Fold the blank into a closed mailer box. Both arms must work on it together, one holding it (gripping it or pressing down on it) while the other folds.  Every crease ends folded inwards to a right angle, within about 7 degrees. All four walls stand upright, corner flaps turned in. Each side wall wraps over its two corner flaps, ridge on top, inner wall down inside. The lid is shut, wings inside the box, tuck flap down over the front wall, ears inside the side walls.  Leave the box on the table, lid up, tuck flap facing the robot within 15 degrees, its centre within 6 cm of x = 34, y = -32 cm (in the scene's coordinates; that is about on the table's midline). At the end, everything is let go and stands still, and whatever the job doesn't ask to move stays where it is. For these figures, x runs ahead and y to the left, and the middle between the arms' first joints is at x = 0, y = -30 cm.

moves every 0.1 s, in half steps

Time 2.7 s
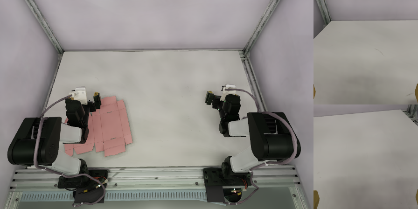C561 R579694376513536592599501486093 L412689373483526595598508515093

R461526471470494508494
R421552441441488516494
R390528439437482520490
R381496450444482521493
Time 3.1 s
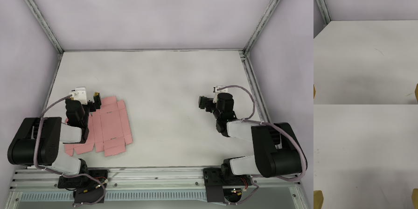C561 R566696371500554584600506496083 L412689373483526595598508515093

R386486455447484521490
R386488452447484518493
R384486448445482520490
R381482448447480521493
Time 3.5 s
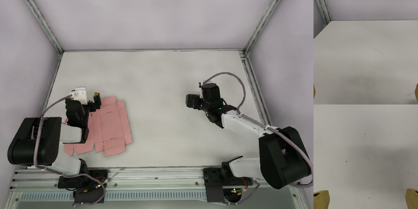C561 R546690368485569571599515506071 L412689373483526595598508515093

R379480451448478522490
R373486451448476522493
R371502449445476522490
R370508451447476524493
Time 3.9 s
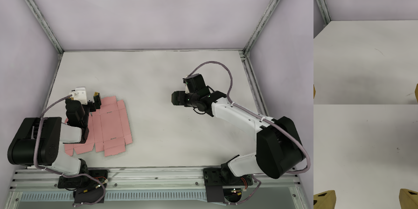C561 R525686364468579552595528516058 L412689373483526595598508515093

R369520449447474524489
R370524448448474522493
R369526446447472521490
R369524446445472522493
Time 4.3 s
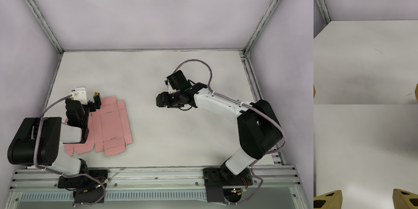C561 R504691359454584528589541521045 L412689373483526595598508515093

R369520446445472522489
R373520442445472522493
R373522442445472520490
R376522442445472520493
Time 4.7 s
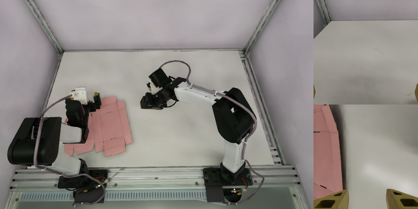C561 R483695355443582503581555523032 L412689373483526595598508515093

R394520454455478515492
R414518465465482511500
R451508470473490505500
R475502477482494502500
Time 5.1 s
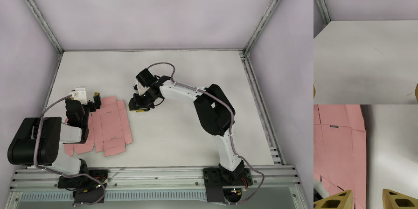C561 R471699354439579490576562523027 L412689373483526595598508515093

R494500475484496499500
R497500477484496499500
R497500480487496499500
R495500482487498499500
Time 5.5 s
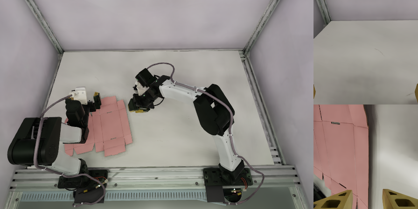C561 R470698352439578487575562521027 L412689373483526595598508515093

R498502484490498499500
R498506487493498499500
R500506492
hold
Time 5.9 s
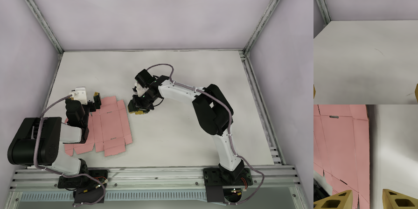C561 R470699350440578483575563519027 L412689373483526595598508515093

hold
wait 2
R480518495503502503500
R462536488506502506500
R461554485504502504500
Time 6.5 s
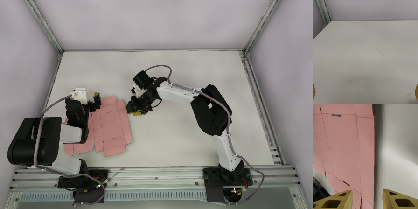C561 R467700348439577482575564519027 L412689373483526595598508515093

R473570488503502500500
R484560496
R484542502503506497500
R476524502504504498500
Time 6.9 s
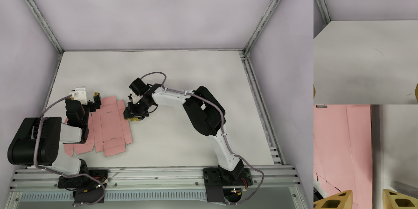C561 R464708345440577480575563518027 L412689373483526595598508515093

R466516498506504497500
R465498505508504500500
R468480511510504501500
R478484517511504503500
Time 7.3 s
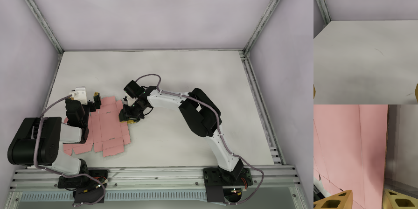C561 R458707343439577479574564518027 L412689373483526595598508515093

R483496520510506501500
R490512516508506497500
R493522513508504497494
R492524514508504497494
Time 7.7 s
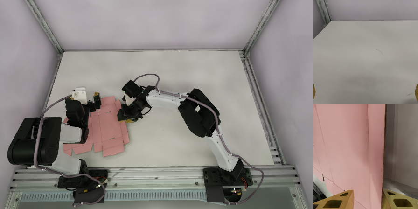C561 R457707342439577479575564518023 L412689373483526595598508515093

R493518516510504498500
R495512517511504500495
R495506520511504500495
R495504520511504500491
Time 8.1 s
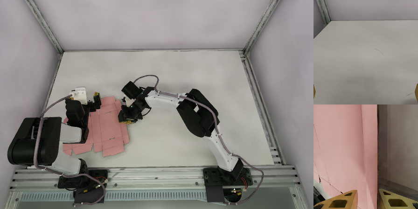C561 R457709342440577478575563518015 L412689373483526595598508515093

R495504520511504500493
R495504520513504501500
R495502517510504501500
R496502513507502501500
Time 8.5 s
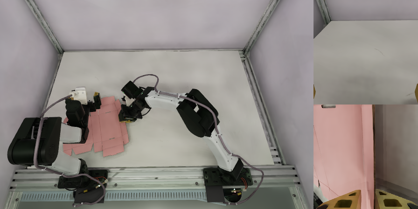C561 R456709344440578482576563519010 L412689373483526595598508515093

R499502507
hold
hold
hold
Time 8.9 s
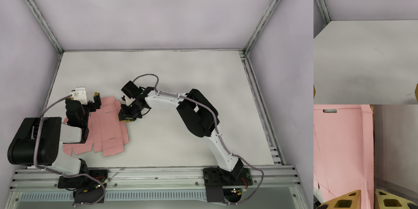C561 R456709345440578483576563519010 L412689373483526595598508515093

hold
hold
R501502499499500501490
R501500499499500501490
hold
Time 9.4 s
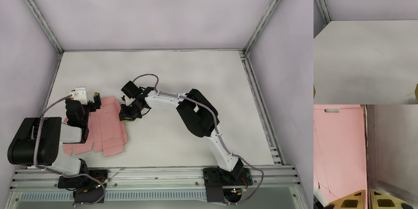C561 R456709345439578484575563520001 L412689373483526595598508515093

R503502497
R503502497
R503502497
R503502497
R503502497
R503502497
R503502497
hold
R503502497
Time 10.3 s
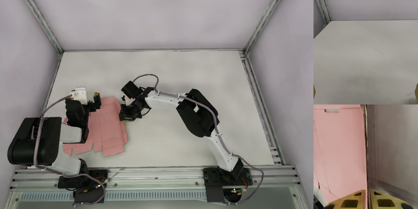C561 R456709345439578484575563520001 L412689373483526595598508515093

R503502497
R504502498
R504502498
R504502498
R503502497
R503502497
R503500497
R503502497
R503500497
R503502497
R503502497
R503502497
R504502498
R503502497
R503502497
R526498511501520484500 L518502470490490502490
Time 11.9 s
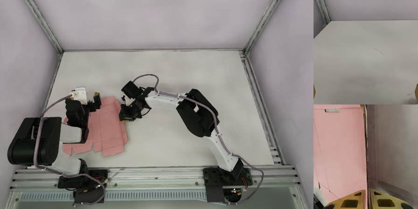C561 R455709345439577483575564519001 L413689373483526595598508516091

R549494524502542469500 L535504440480480503490
R563484530505556463500 L569482425483488506484
R574476532505564460500 L580464422489492506488
R580476529503566462500 L572486430483510506489
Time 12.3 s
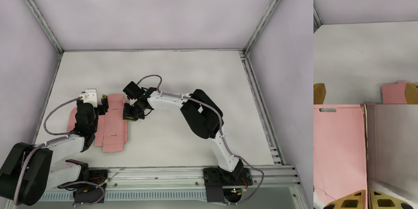C561 R462709346446584494584554503001 L430681365488527596599510510072

R578472528503566465500 L566512439476528508494
R574472527503566467500 L551526449471538511494
R574472524504564470500 L558530451469548509500
R574472518502564472500 L568526452469556509494
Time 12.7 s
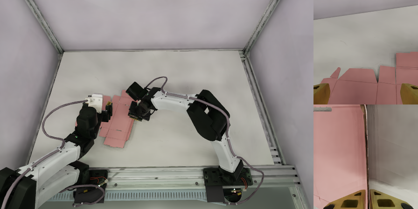C561 R472708348459591505588541478001 L437682358501536593599513493064

R574470515501564473500 L574518452472560509500
R574470512499564475500 L575506453476562508494
R574468510498562476500 L575500453479562508500
R575466508498562476500 L575498453480562506494
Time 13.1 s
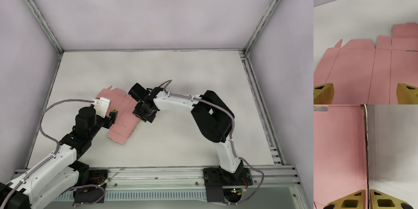C561 R479708348470595510584531455001 L445685352521547586594514469058

R578466508498562476500 L572496453480562506500
R577464507497562477500 L571494452480562506494
R576464504495560476500 L570492450480562506500
R578464505494560478500 L568496449480560506494
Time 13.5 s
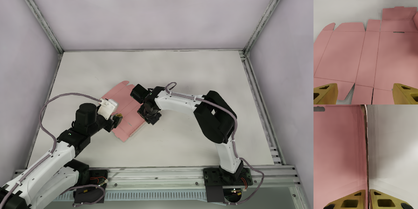C561 R488708346484598509570517431001 L455684346543557570580513441049

R579464507494560478500 L567502448478560506500
R581468505491560478500 L568506443478562506495
R581472502488558478500 L568502443478562506500
R576478501487554479500 L567500445479562505494
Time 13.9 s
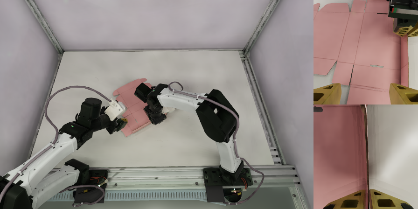C561 R496708345492600503550506414001 L464686341556566550561508421043

R574482498485548478500 L564496445477560503495
R558482503491532480500 L557494455480552503495
R543482507498518484500 L554492463484544502500
R531482508501510487500 L536492471489530500500
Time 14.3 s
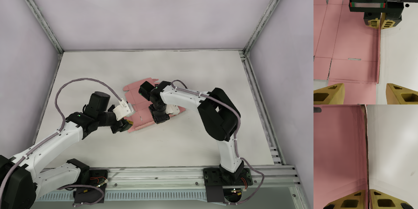C561 R501708345496600498538500408001 L471686338562571533544503410037

R526482508503506489500 L522492477491520497500
R526482508503504489500 L511490480494512497500
R526482508503504489500 L511490483494510497500
R526482508503504489500 L510490484496508496500
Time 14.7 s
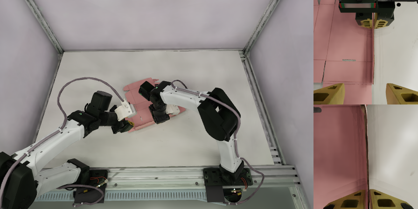C561 R501708344496600498537500407001 L472687336563572528539502408037

R526482508503504489500 L510488487496508496500
R524482509503504489500 L508492488496508496500
R516484510505502491500 L505492491497506497500
R506486508506502497500 L503498494
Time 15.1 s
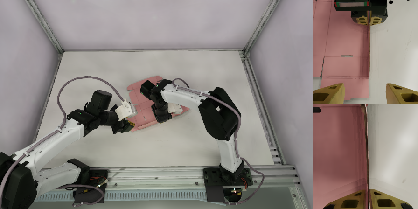C561 R505707345502600498536497407001 L474685335566571525536500407037

R494490506 L501502496
R490490504
R490492504
R492492503
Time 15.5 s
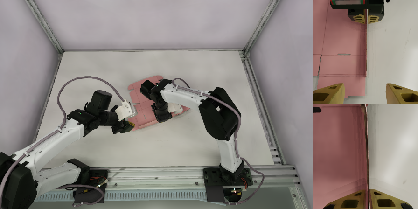C561 R505707345503600499535498406001 L474685335566571524536499407037

R492494500
R492494500
R493494502
R494496503
R494498503
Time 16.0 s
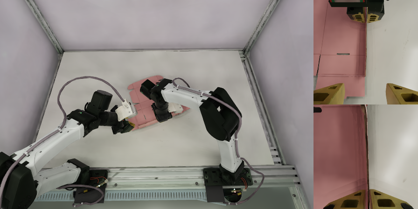C561 R505706346502600499535499406001 L474685334566571524536499407037

R494500500
R496502502
R496502502
R496502502
R496502502
R496502502
hold
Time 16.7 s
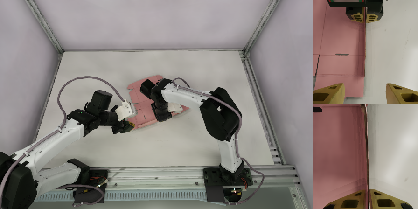C561 R505706346502600500535499406001 L474685334566571524536499407037

hold
hold
hold
R500502497497498500514
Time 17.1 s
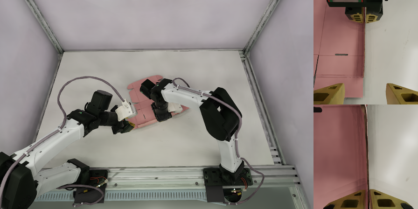C561 R505706346501600500535500406002 L474685334566571524536499407037

R500502497497498500514
R500500497497498500510
hold
hold
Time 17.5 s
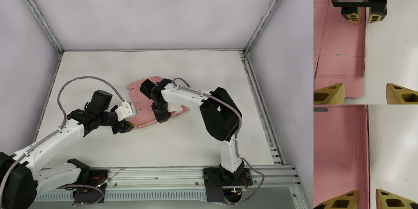C561 R505706346501600500535500406014 L474685334566571524536499407037

hold
R506500494497500497514
R510500490494500494514
R514470486493498493508
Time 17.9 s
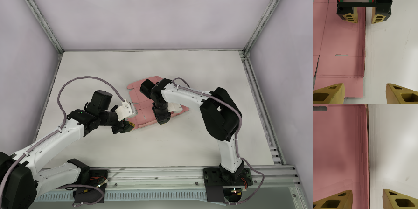C561 R504705346501600500535499406027 L474685334566571524536499407037

R517440483491496492500
R511416491496486496500
R508406497500476503500
R511430505504452510500
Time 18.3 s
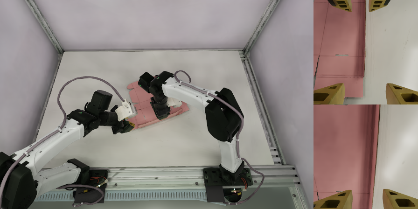C561 R503694348498600502542503409027 L474685334566571524536499407037

R517460511507434513500
R527486515506426511496
R533502515505424513500
R527506515506422514495
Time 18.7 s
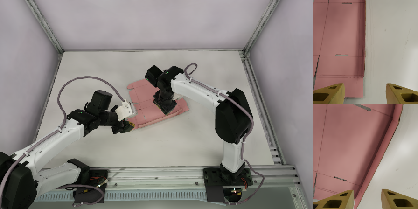C561 R507690350491600502569507428024 L474685334566571524536499407037

R520502517507420518500
R516498518510420521500
R515498519512420522500
R517500517512420522495
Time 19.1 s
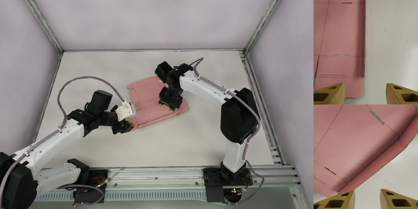C561 R511690352483598499589515457021 L474685334566571524536499407037

R516500518512420522495
R517500517512420522495
R516498515510420524500
R517498514509420522500 L500496508503496500500
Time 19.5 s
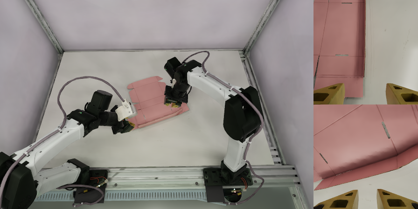C561 R515689356474596495596526492015 L474685335566571524536499407037

R516500515509420522500 L502492516506494497500
R509498517509422525495 L539500532507492496500
R505502518506424528495 L577508546506490494500
R505532527497442541495 L604522547503492497500
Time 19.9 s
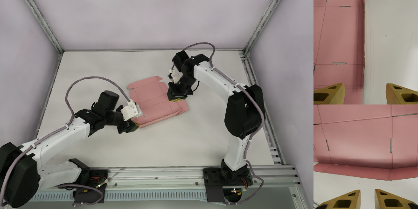C561 R517686361464593492589537528010 L481689336565572523535499406037

R509556537487462554500 L610516553504492496500
R522584543480480556491 L589492552507492493500
R527598550480492556493 L566482547508494491500
R514602535488496538500 L536476535507494493500
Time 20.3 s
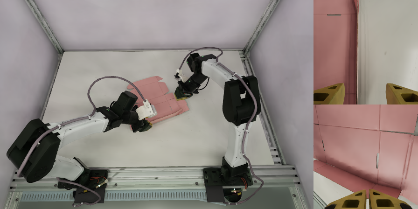C561 R524697368446582481577557529000 L493695339564574522534498406037

R499604518493498521500 L522478524506494494500
R489584500495498511500 L513478518504496496500
R486572492493498507500 L512478517504496496500
R488556483490498507500 L510478518504496496500
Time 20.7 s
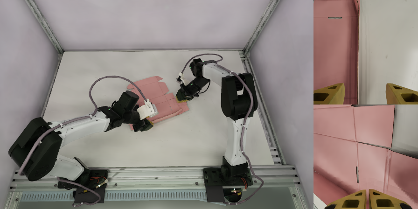C561 R526706370442579481574561528000 L494695340564573522534499406037

R491546478487498505500 L510478518504496496500
R490512479487500505500 L510478518504496496500
R488484486489502506500 L509482514504496496500
R495458479490516510500 L503492508
